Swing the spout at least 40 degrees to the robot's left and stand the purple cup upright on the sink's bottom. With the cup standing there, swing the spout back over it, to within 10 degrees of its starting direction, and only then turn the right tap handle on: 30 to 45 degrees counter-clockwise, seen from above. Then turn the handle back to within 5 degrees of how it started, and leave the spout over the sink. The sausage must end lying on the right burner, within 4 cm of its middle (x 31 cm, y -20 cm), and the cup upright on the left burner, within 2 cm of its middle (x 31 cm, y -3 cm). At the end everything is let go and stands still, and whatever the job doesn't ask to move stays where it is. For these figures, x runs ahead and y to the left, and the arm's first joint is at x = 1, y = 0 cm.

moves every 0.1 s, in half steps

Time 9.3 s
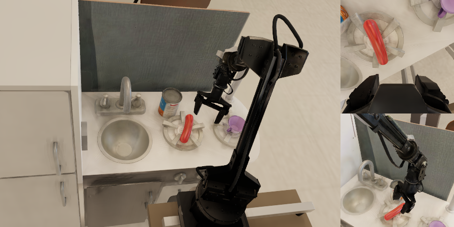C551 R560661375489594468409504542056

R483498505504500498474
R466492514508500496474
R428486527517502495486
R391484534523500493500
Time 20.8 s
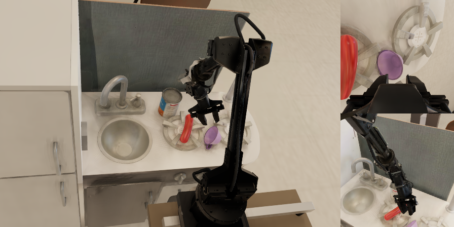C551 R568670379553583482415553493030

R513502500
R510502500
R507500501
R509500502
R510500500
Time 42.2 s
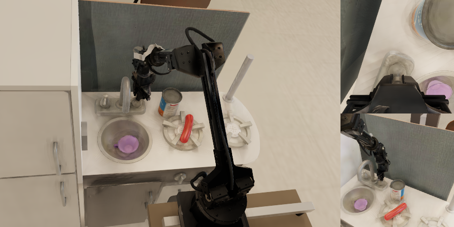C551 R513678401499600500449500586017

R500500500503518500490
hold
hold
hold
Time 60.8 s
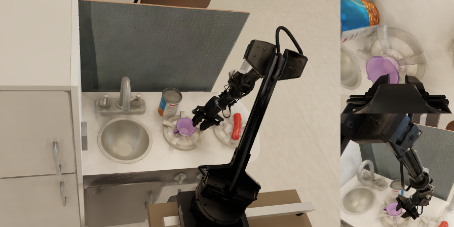C551 R560675380461591490408461505026

R539406503506502482500
R535408497506502477500
R522432497505502484500
R513454500505500491500
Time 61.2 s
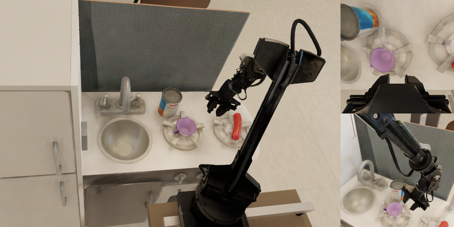C551 R566660381473596495404473504026

R507478495
R501492496
R501496496
R499498494
R499498494
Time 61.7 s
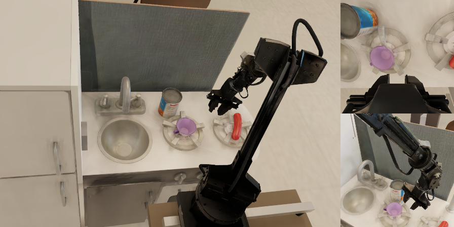C551 R566659381474596494404474504026

R501496496
hold
hold
hold
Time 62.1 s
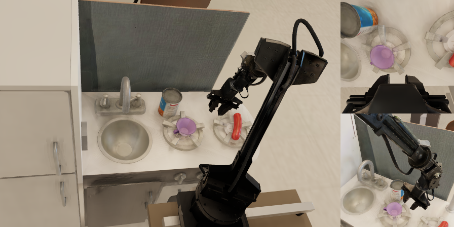C551 R566658380473596494404474504026

hold
hold
hold
hold
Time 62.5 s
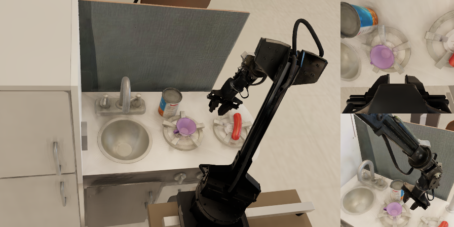C551 R566658380473596494404474504026

hold
hold
hold
hold
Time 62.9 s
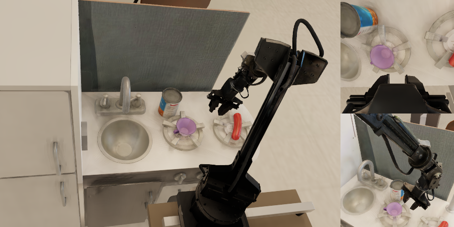C551 R566658380473596494404474504026

hold
hold
hold
hold
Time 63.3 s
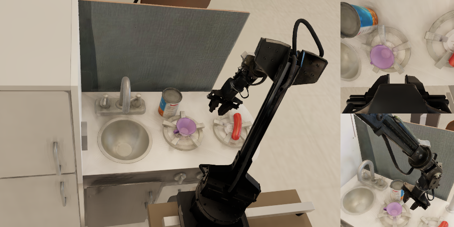C551 R566658380473596494404474504026

done
